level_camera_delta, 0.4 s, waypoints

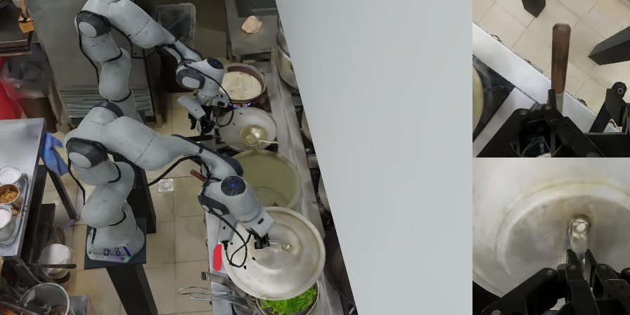R 100 1525 820, 32 95 -2, 7 0 100, 11. L -163 1653 1411, -24 95 -19, -68 -3 73, 55. Camera 1968, 0 79 61, 100 0 0

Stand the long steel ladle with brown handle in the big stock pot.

R500500500500501500489 L506516489494501501499
